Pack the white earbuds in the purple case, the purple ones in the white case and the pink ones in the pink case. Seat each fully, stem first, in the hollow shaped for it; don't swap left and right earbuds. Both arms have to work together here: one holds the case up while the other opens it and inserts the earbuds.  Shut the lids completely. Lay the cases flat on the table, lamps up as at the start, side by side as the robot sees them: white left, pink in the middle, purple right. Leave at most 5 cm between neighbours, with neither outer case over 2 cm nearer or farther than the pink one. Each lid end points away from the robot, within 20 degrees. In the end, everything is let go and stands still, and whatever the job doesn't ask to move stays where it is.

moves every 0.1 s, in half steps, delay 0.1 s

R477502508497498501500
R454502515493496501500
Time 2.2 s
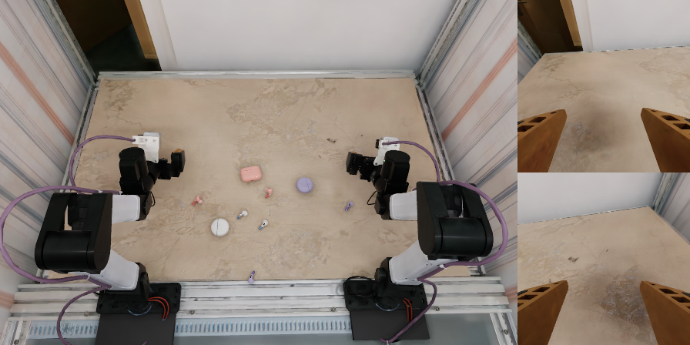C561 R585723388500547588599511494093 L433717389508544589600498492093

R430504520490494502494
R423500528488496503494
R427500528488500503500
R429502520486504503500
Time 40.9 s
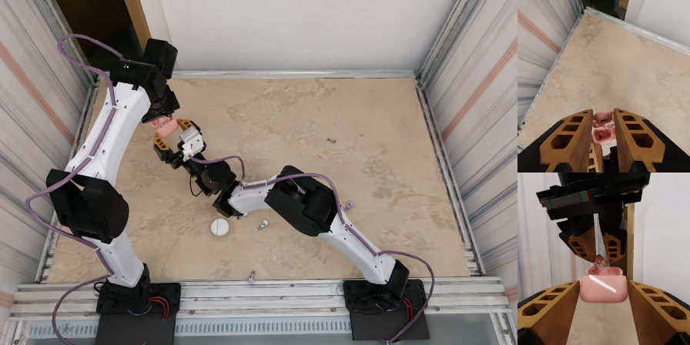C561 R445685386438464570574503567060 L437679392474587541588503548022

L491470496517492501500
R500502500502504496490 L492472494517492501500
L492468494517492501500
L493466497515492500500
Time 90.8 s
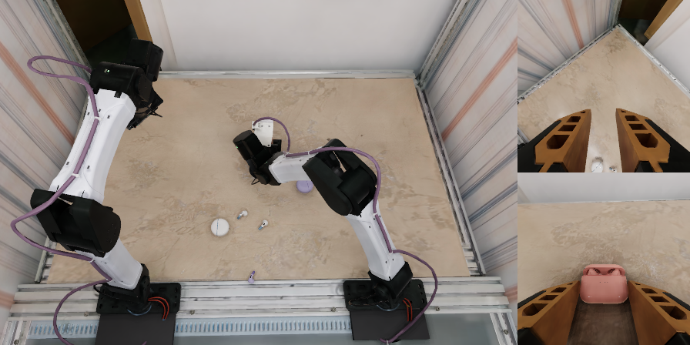C561 R507735409504554584600501494060 L427670385463583542565491575027

R485510470474488500490
R483510469474488500490
R483512469474486500490
R486514468473486502490
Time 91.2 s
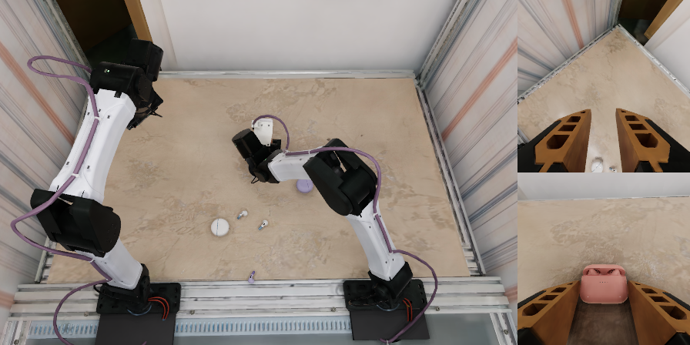C561 R507735409505557582600501494060 L427670385463583542565491575027

R486514468476486501490
R486514468476486501490
R486514468478486499490
R485512470478486499490
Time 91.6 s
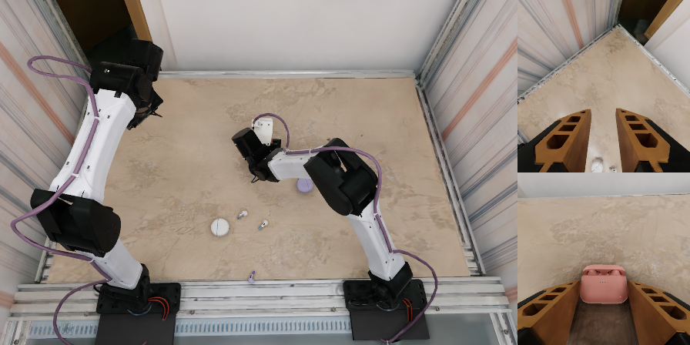C561 R507735409504558581600501494060 L427670385463583542565491575027

R485512470478488499490
R485512470478488499490
R485512470478486499490
R487512470480486500490
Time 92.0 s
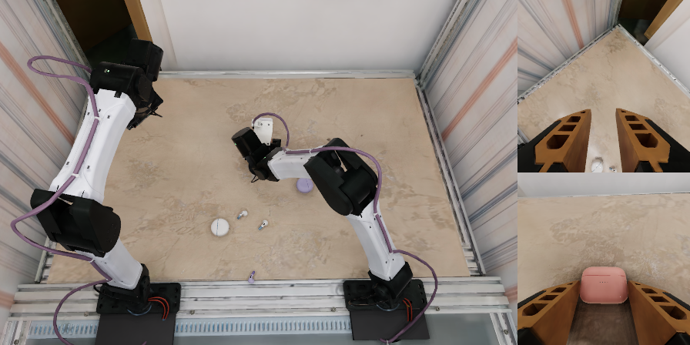C561 R506735408504559581600501494060 L427670385463583542565491575027

R487512470480486500490
R487512470480486500490
R487512470480486500490
R485512470480486500490
R487512470480486500490
R488514471483488499490
R489512474484490497490
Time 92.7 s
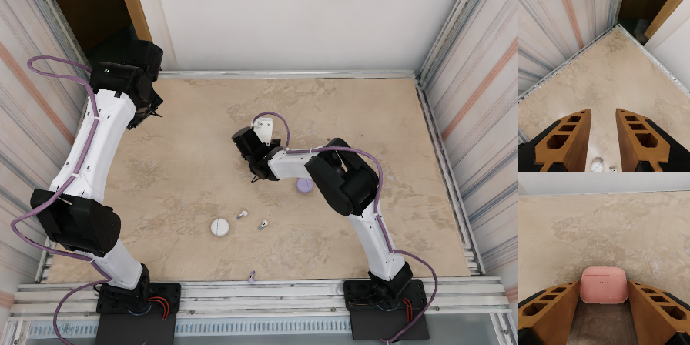C561 R506735408503560580600501495060 L427670385463583542565491575027

R491512475484490497490
R491512475484490497490
R497506488492496499520
R500498500500500500520
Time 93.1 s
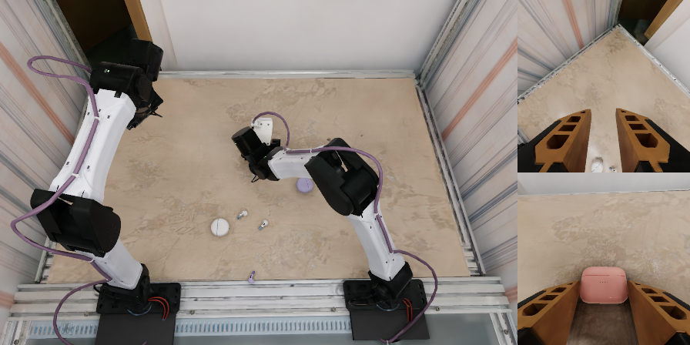C561 R506735408503560580600502495060 L427670385463583542565491575027

R500498500500500500518
R496494500
R496478500 L512508507498508499505
R496460500 L526518515497516497505
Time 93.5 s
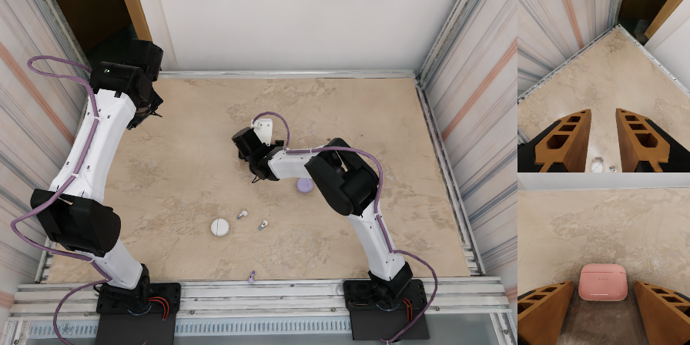C561 R506736407503561579600501496079 L427670385463583542565491575028

R496444500 L549532528495528496507
R495424502 L569546536493540495500
R491420505505500504500 L561546530493534497500
R488402502508500506500 L574552531493540495500
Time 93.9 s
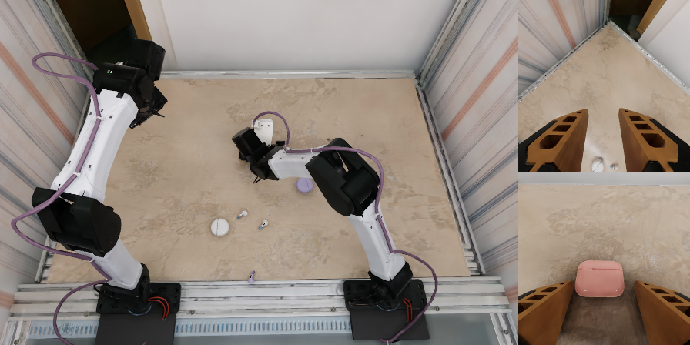C561 R507735406504563577600498496079 L432672388469584545572490568035

R486390496508500508500 L582552533493544495500
R486402496508500506500 L569546527495538496500
R499392502508500508500 L580548527495542496507
R513388506507500505500 L584552527495546496507
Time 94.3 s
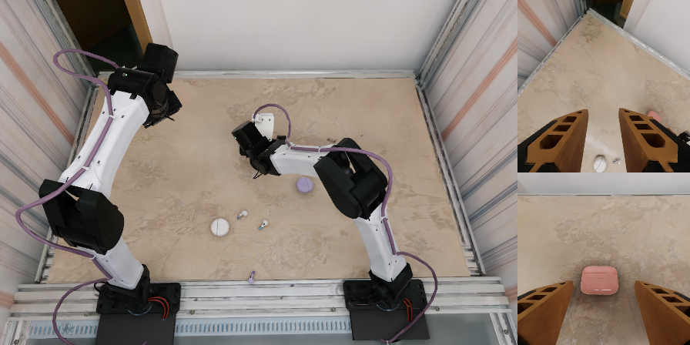C561 R507728406504563577600499495079 L440678391479585548583490555036

R514402504505500504500 L573544523495538496500
R526420526504500506500 L570544519497538497505
R542442549504498506500 L567542516497536497505
R556456563 L574544514497538497500
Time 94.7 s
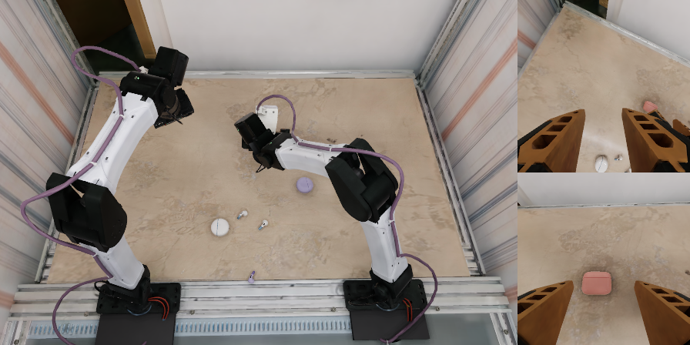C561 R511720407505563577600500494079 L448682394488586549590489541044

R559458566503494503500 L581544515500542496500
R550454565507492505500 L581546513500542496500
R540452565508488506500 L580546512499542497500
R539448567510488507500 L580544510500542496507
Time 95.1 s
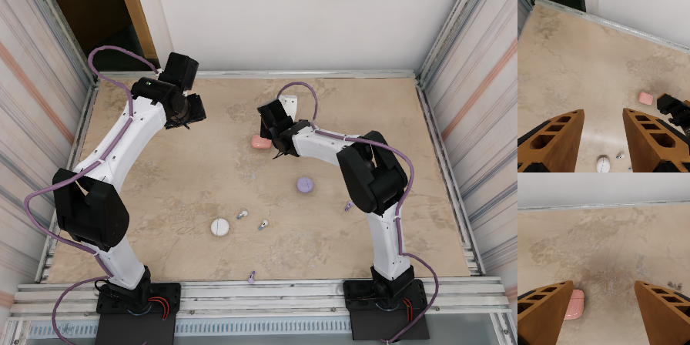C561 R525721415508566574599499490079 L457687395497586551596488526045

R541446567513488506500 L581544509500542496507
R542446570515488506500 L579546503500542496500
R545448567515486504500 L586546502502546494500
R547450568515486504500 L591548500502550494500
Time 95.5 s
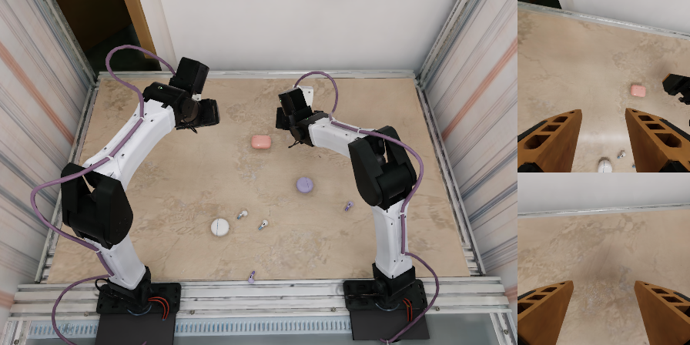C561 R538720424508567574599499490079 L466692396508586551599487507052

R528452556515486504500 L581540500502542494500
R516452548515486504500 L586540498504546495508
R505454544515486504500 L590542493507550494508
R495456537515486504500 L601548487507556494508
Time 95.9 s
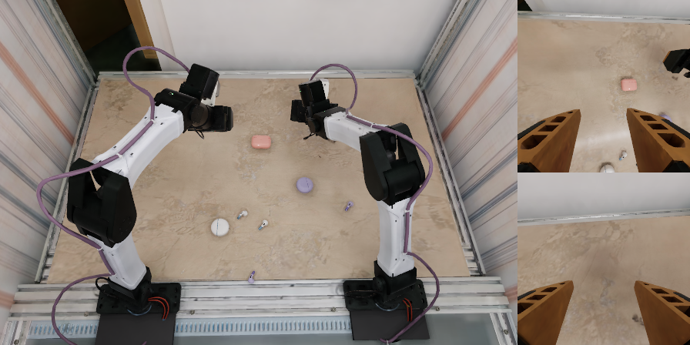C561 R546720429507566574600500491079 L476696396519585550598486487059

R488458532515488504500 L606552482507558494500
R484460528514490502500 L606548480509558493506
R481462524514490502500 L603546477510560491500
R481462524514492504500 L603542472513560490500
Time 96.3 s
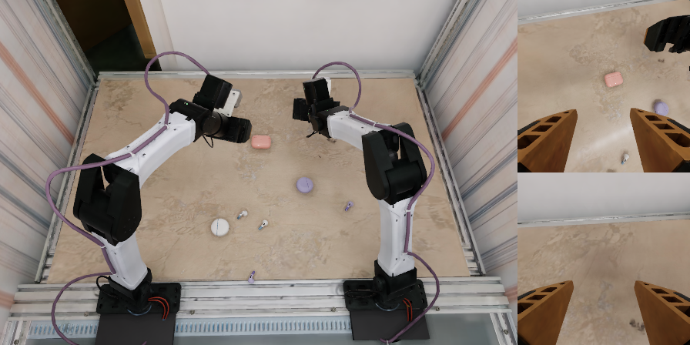C561 R547719430506566575600500492079 L486701394530583546593485466065

R481462524514492504500 L602540470513560490500
R482462523514492504500 L600538464514560488500
R482462523514492504500 L599536462515560489500
R482464523514492504500 L595536456515560489500
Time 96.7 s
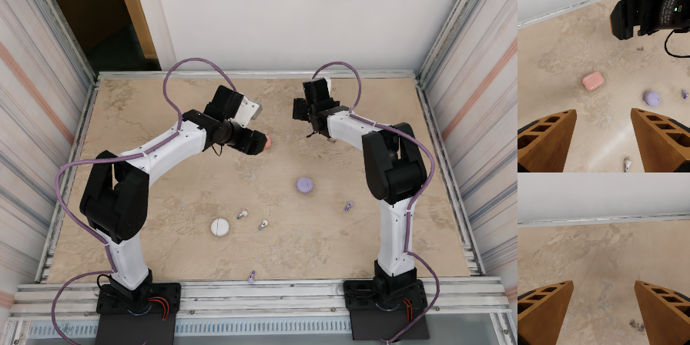C561 R547719430506566575600500492079 L498706390543580541581486443066

R482464523514492504500 L595536451516560487500
R482464523514492504500 L593534446516560487500
R482464523512492503500 L589534444517558486500
R482464523512492503500 L586532441519558486500
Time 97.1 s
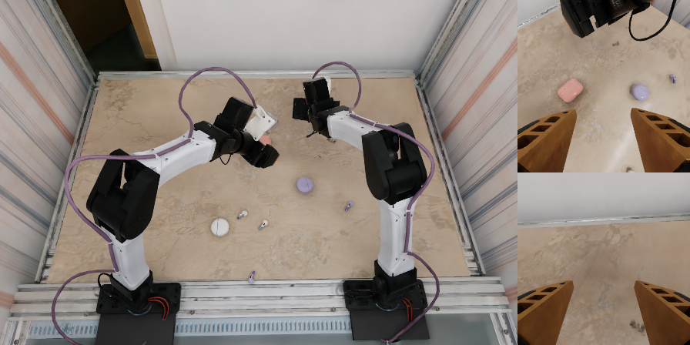C561 R547718430505565576600500493079 L510711384557575533561488422066

R485468520512494503500 L584530436520558484500
R487472516510494502500 L581528432520560484500
R487476514508494501500 L576526435520556484500
R487476514508494501500 L560518447515546485500
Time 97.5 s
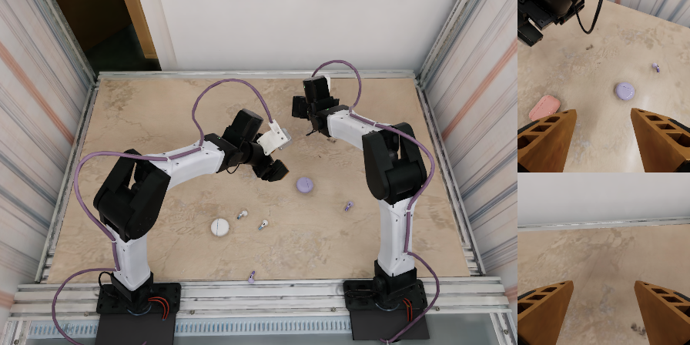C561 R546717431504564577600501494079 L519715376567570525540494409066

R487476514508496501500 L551522452512538488500
R487476514508496501500 L546524459509532489500
R487476514508496501500 L544530458507530490500
R487476514508496501500 L540532456504526491500
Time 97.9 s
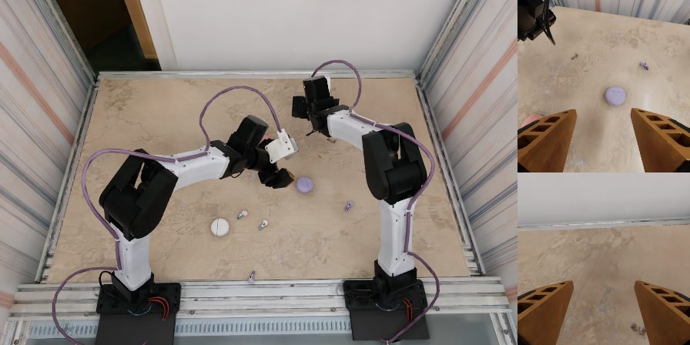C561 R546717431504564577600501494079 L524717373572566520529498404066

R487476514507496503500 L531526463503522493500
R487476514508496501500 L529522469501518494500
R488480512507496503500 L526524474501514494500
R490484509506496502500 L526528474498512495500
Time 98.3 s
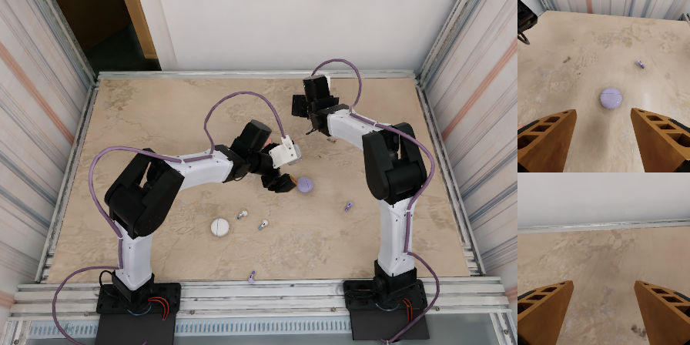C561 R546716432504563577600501494079 L526719372574565519524500403066

R490486509506496502500 L526530474498512495500
R490486509506496502500 L524530473498512495500
R491486507506496501500 L522526475497510497500
R491486507506496501500 L518522473497510497500
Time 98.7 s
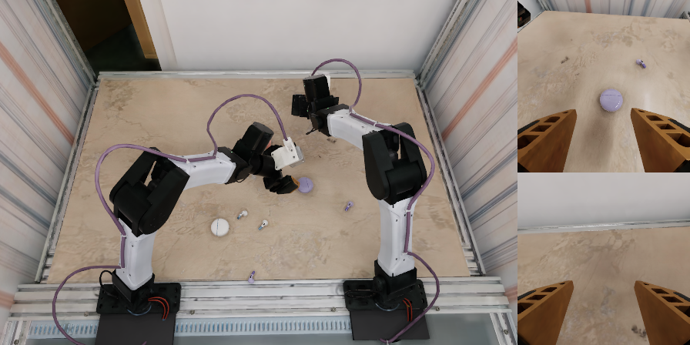C561 R546716432504563578600501494079 L527721372574565518524501403066

R492486508504496500500 L515518474497510497500
R493488506 L515518474497510497500
R491488505 L515518474495510496500
R491488505 L514518473495510496500
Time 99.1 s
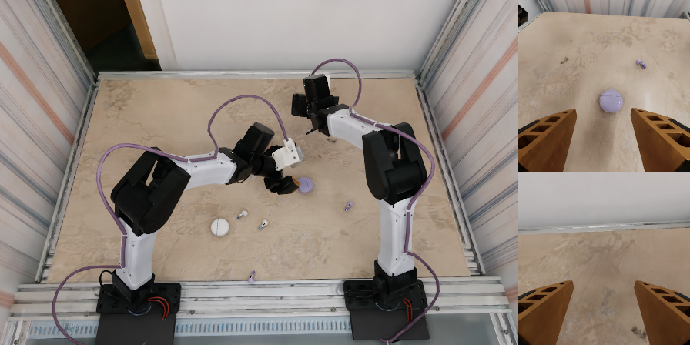C561 R546716432504563578600501494079 L528722372574564519523501403066

R491488505 L514518473494510498500
R493488506 L514518473494510498500
R493488506 L514520473494510498500
R493488506 L514518473494510498500
R491488505 L514520473494510498500
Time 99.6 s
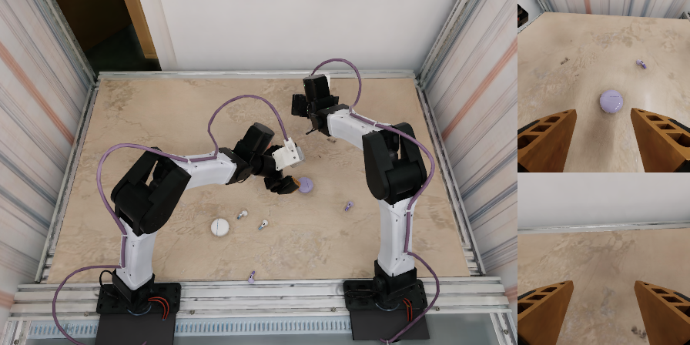C561 R546716432504562578600501495079 L528722372574564519523501403066

R491488505 L514518473494510498500
R493490506 L514518473494510498500
R496490505 L514518473494510498500
R496490505 L514518473494510498500
R494492504 L514518473494510498500
R494492504 L513516475497508497500
R494492504 L508510482499506497500
R494492504 L504502491
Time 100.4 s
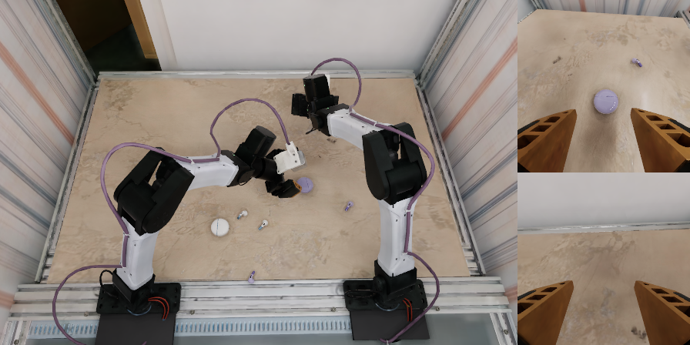C561 R546716432504562578600501495079 L529724369575564515520499402066

R494490504 L503498499
R496492505
R498492506
R498494504
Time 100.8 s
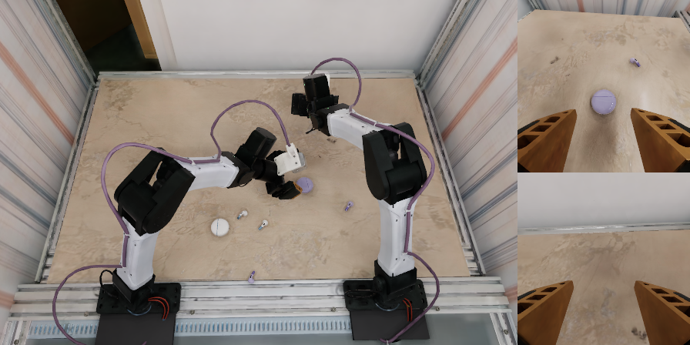C561 R545715433503562578600501495079 L529724369576564515520499402066

R497494503
R497496501
R497496501
R499496502
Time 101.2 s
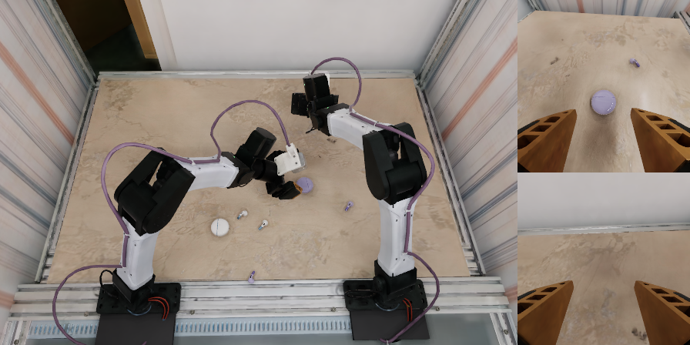C561 R545715433503562578600501495079 L529724369576564514520499402066

R499496502
R499496502 L504508502500502500500
R499496502 L509518504
L513526506500504500500
L515528506
L518516508503504499500
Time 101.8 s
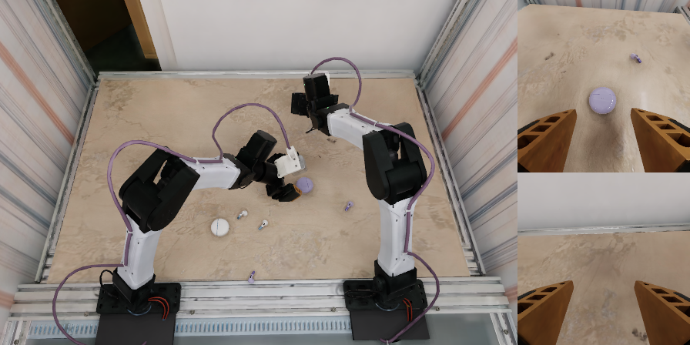C561 R545715433503562579600501496079 L529729368575565513519498402066

L522508509504504495500
L523500512504504495500
L524498515505502493500
L524494515507502494500
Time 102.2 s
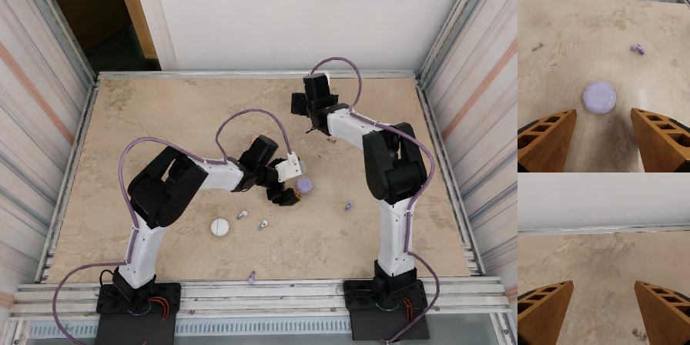C561 R545715433503562579600501496079 L530735368575566511517496402066

L524494515507502494500
L527494514506502496500
L526492515506500496500
L524490515506500496500
